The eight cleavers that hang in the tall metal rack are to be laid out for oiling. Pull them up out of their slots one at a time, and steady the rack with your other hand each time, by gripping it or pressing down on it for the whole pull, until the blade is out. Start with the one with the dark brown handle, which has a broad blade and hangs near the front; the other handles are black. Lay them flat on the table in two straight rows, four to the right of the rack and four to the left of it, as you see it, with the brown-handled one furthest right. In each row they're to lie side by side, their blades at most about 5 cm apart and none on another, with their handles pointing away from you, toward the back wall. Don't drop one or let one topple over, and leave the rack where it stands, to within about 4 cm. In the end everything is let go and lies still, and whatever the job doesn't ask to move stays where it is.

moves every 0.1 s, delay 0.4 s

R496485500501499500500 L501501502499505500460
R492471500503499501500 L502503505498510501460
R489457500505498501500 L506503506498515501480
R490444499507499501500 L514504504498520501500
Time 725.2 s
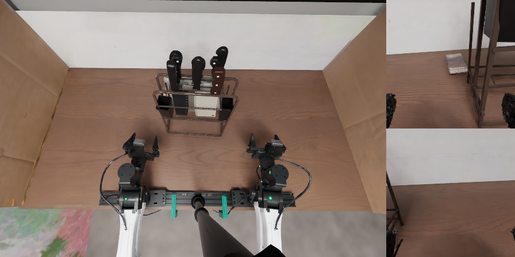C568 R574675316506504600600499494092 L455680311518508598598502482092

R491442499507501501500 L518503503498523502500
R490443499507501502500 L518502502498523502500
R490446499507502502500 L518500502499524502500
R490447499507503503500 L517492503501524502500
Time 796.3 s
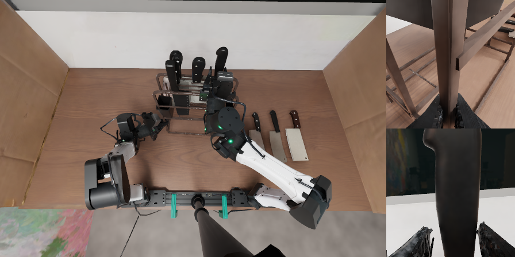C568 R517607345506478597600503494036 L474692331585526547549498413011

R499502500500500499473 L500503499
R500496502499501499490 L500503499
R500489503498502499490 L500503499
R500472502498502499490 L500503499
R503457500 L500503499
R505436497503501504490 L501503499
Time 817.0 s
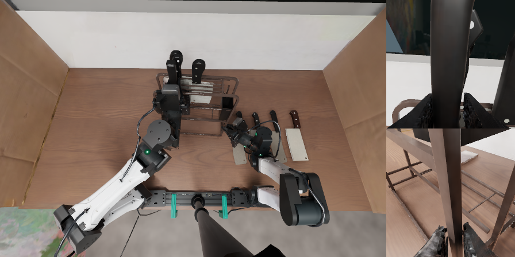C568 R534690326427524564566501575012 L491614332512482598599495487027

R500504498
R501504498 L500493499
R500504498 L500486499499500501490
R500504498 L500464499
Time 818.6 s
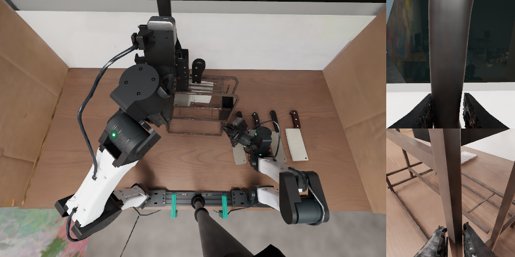C568 R534690327428524565567501574011 L491569332514485598599498486027

R500503498 L501500503
R500503498
R500502499 L499498501
R500502499 L498498500
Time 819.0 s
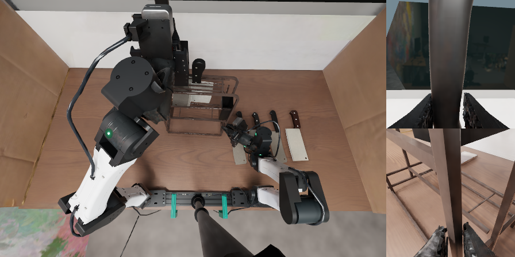C568 R534690327428524565567501574011 L491566332514483598599498486027

R500502499 L498498499
R500502499 L499499499
R500502499 L499499499
R500502499
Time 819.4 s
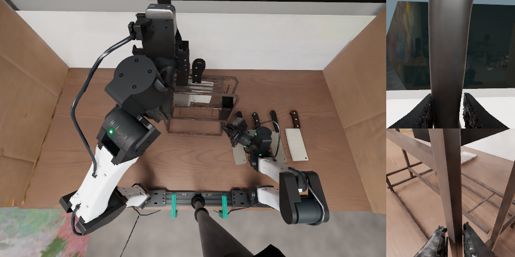C568 R534690327428524565567501574011 L491566333514484598599500486027

R500502499
R500502499
R500502499
R500502499
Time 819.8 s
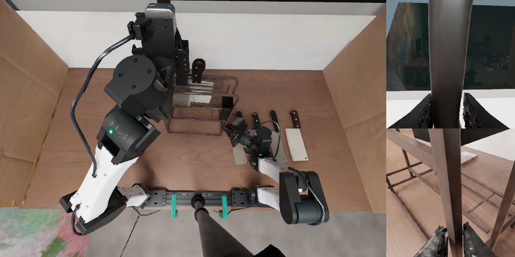C568 R534690327428524565567501574011 L491566333514483598599500486027

R500502499
R500502499 L485501500498500500490
R500502499 L470501500496500500490
R501502499 L460499497495501499490
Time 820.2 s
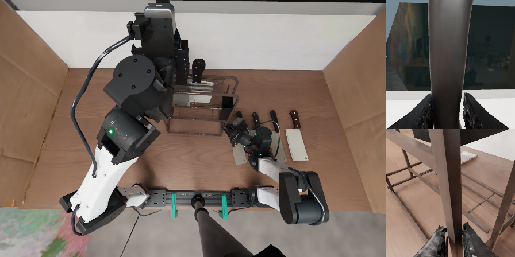C568 R534690327428524565567501574011 L491566333513483598599499487027

R501502499 L456490490498503496490
R500502499 L456486486499505494490
R500502498 L460486486499506495490
R500502499 L464490487499507495490
R500502499 L468495490498508496490
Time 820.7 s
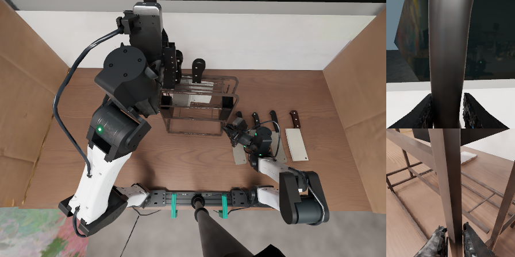C568 R534690327428524565567501574011 L481570336509492599600503492027

R500502499 L471499492496508497490
R500502499 L475505493494509497490
R500502499 L478512497493509497490
R500502498 L481521503490509497490
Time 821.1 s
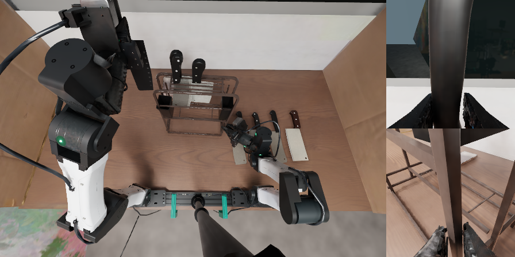C568 R534690327428524565567501574011 L463568334505495600600501495027

R500502499 L489533505487509498490
R500502499 L495539506486508498490
R499502498 L498544506486507498490
R499502498 L500548503486505499490
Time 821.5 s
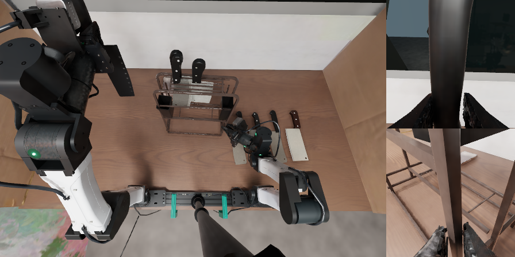C568 R534690327428524565567502574011 L449569331504501600600499496027

R500502499 L503547499487504499490
R501502499 L504543497488503500490
R500502499 L504541497489502500490
R500502499 L503544498488501500490
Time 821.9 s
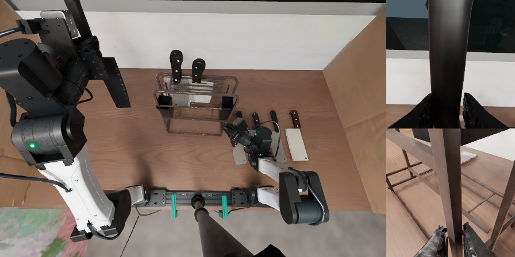C568 R534690327428524565567502574011 L445581334508516598600495492027

R500502499 L502546499487501501490
R500502499 L502546500487500501490
R500502499 L503547499487500501490
R500502499 L503547498487500501490
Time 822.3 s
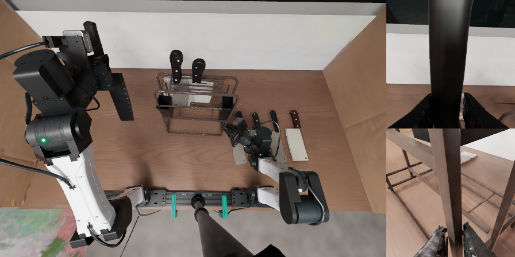C568 R534690327428524565567502574011 L444596334510529595599493492027

R500502499 L502546498487500501490
R500502499 L502546498487500501490
R500502499 L503546497487500501490
R500502499 L503547497487500501490
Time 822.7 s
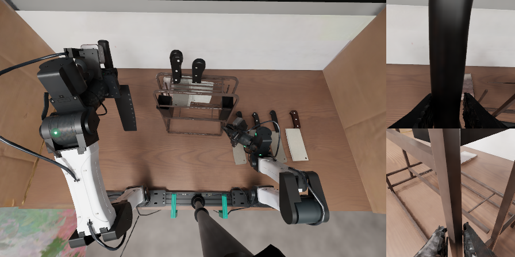C568 R534690327428524565567502574011 L444610335510542590599492493027

R500502499 L502546497488500501490
R500502499 L502545497488500501490
R500502499 L502544498488500501490
R500502499 L503544499488500501490
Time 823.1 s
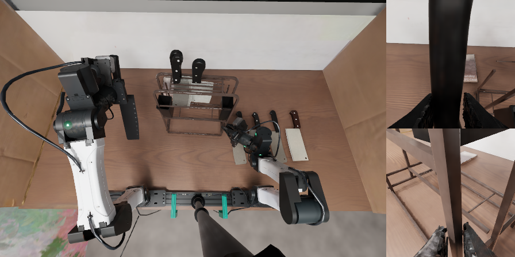C568 R534690327428524565567502574012 L444625335509555583600492495027

R500502499 L502546500487500501490
R500502499 L502550501486500501490
R500502499 L501553503485499501490
R500502499 L502554502485500500490
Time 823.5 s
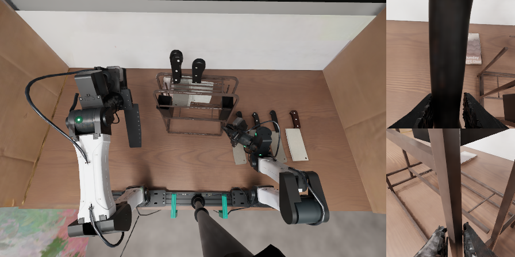C568 R534690327428524565567502574012 L445638335508565575600491496027

R500502499 L501554502485499500490
R501502499 L502553501485499500490
R501502499 L502553501485500500490
R500502499 L502554500485499500490
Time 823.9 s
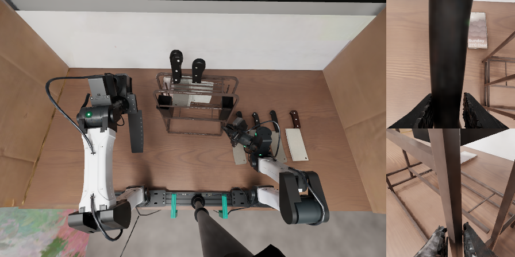C568 R534690327428524565567502574012 L445651335508574566600492498027

R500502498 L502554499484499500490
R500502499 L503553498484499500490
R500502499 L502553498484499500490
R500502498 L502553497485498500490
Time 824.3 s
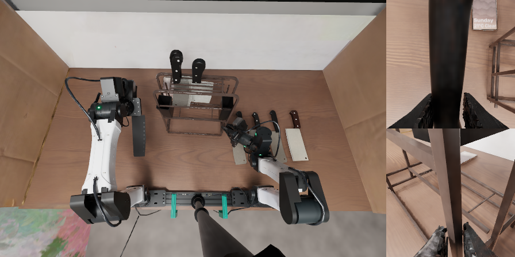C568 R534690327428524565567502574012 L445665337507583556600492499027

R500502499 L502553496485498500490
R499502498 L502554495484498500490
R499502498 L502554495484498500490
R500502499 L503550494485498500490
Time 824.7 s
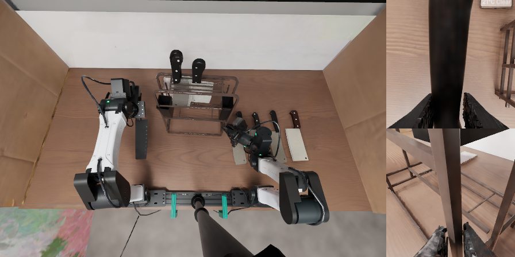C568 R534690327428524565567502574012 L445679338507590544600492500026

R500502499 L503549493486498500490
R500502499 L503549493488498500490
R500502499 L502537491490499500490
R501502499 L503536488491499500490
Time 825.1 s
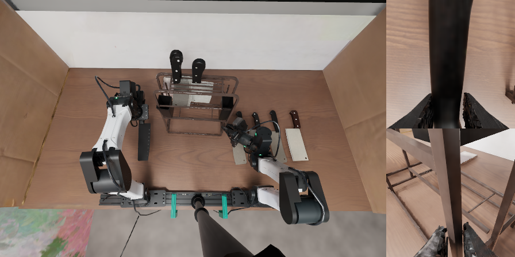C568 R534690327428524565567502574012 L445694340507595531600492502026

R500502499 L503533490493499500490
R500502499 L503535490492499500490
R500502499 L503530487491499500490
R500502499 L503526488493499500490
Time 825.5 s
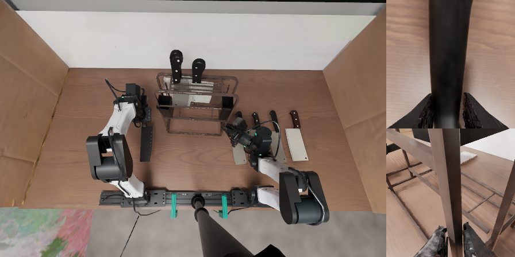C568 R534690327428524565567502574012 L445705340507597524600493503026

R500502499 L503523489495499500490
R500502499 L503524488494499500490
R500502499 L503524486493499500490
R500502499 L503523487494499500490
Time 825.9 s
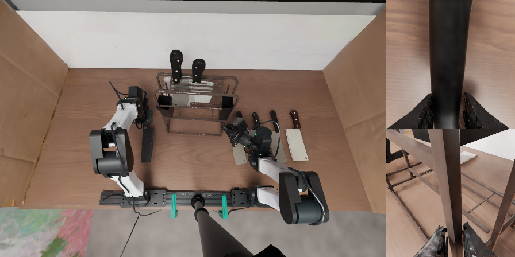C568 R534690327428524565567502574012 L445711341506597521600493503026

R501502499 L503522488494499500490
R501502499 L503521487494499500490
R500502499 L503521487494499500490
R499502498 L503518487494499500490
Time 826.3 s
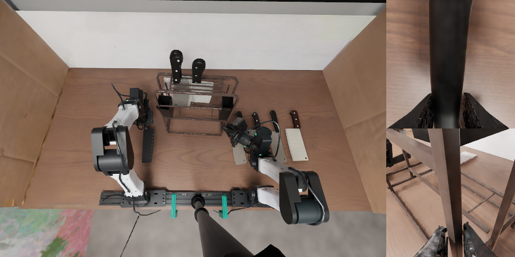C568 R534690327428524565567502574012 L445715341506597521600493503026

R500502499 L503515487494499500490
R500502499 L503513487495499500490
R500502499 L503513487495499500490
R500502499 L503512487495499500490
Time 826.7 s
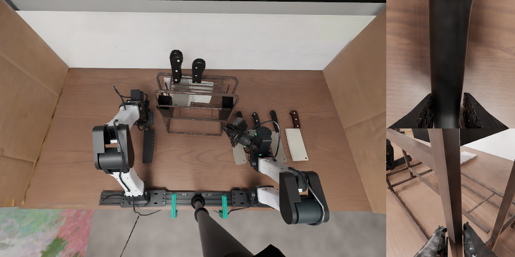C568 R534690327428524565567502574012 L445718341506598521600493503026

R500502499 L503512488495499500490
R500502499 L502510490496499500490
R500502499 L501507493497499500490
R500502499 L500503496
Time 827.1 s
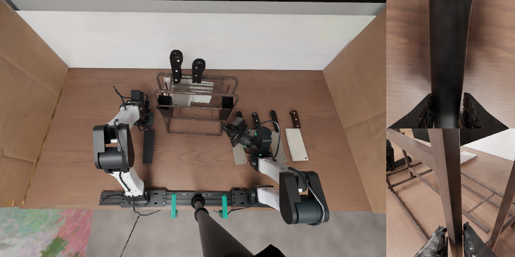C568 R534690327428524565567502574012 L445719341506598521600493503026

R500502499
R500502499
R500502499 L501502499
R501502499 L501504499
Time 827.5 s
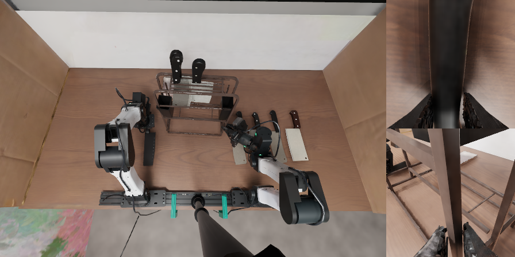C568 R534690327428524565567502574012 L445721338506598517600493504026

R501502499 L500504499499500500516
R500502499 L500503500500500500516
R500502499 L500501501500500500513
R500502499
R500502499
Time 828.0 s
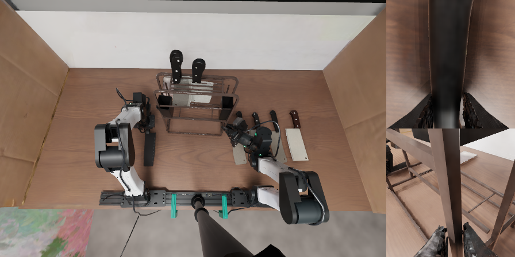C568 R534690327428524565567502574012 L446722338506598517600493504027

R499502499
R500502498 L500477501
R500502499 L500453501
R500502499 L500430507507500500500
R500502499 L500412518518501500500
R500502499 L500429517517501500500
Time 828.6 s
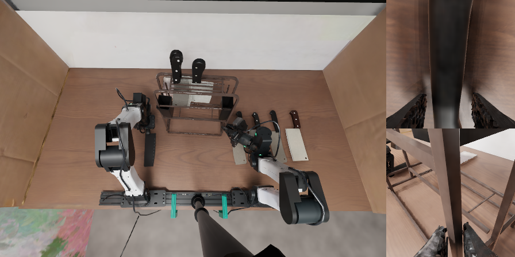C568 R534690327428524565567502574012 L446722337506599515600493504041

R500502499 L503436510520502499500
R500502499 L504440501522503499500
R500502499 L506434494526504498500
R500502499 L509432493528505497500
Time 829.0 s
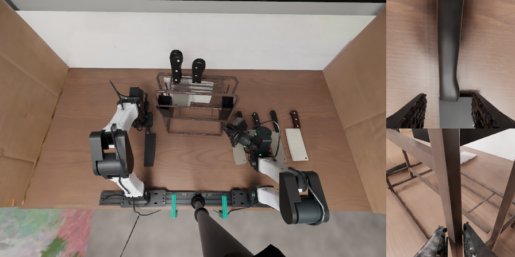C568 R534690327428524565567502574012 L446707335506599515600493505041

R500502499 L510437491527506497500
R500502499 L510442489525506497500
R500502499 L510443488525506497500
R500502499 L510442488525507498500
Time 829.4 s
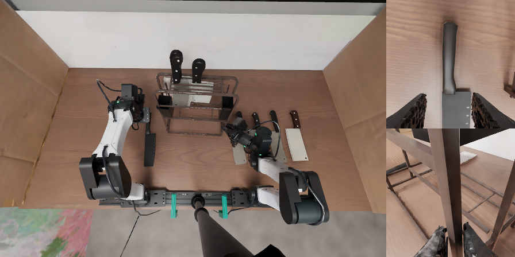C568 R534690327428524565567502574012 L446689336506593538600493502041

R500502499 L510442488526507498500
R500502499 L510442487526507498500
R500502499 L510443486525506498500
R500502499 L510444486525506498500
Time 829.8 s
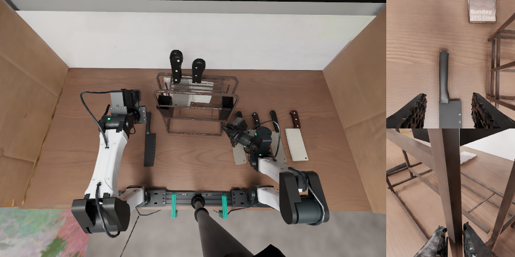C568 R534690327428524565567502574012 L448671334509578562600491497041

R500502499 L509444486525506498500
R500502499 L509446485524506498500
R500502499 L510446485524506498500
R500502499 L510446484524506498500
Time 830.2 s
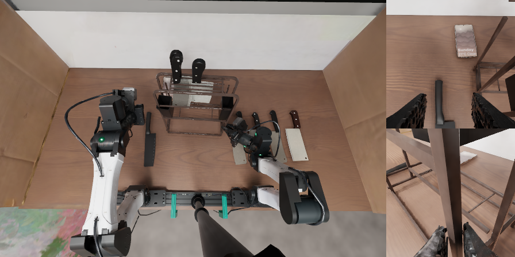C568 R534690327428524565567502574012 L451654331513557581599492490041

R500502499 L517449485524504499507
R500502499 L524451486523504499507
R500502499 L531462489519501500500
R500502499 L530472492516497500500
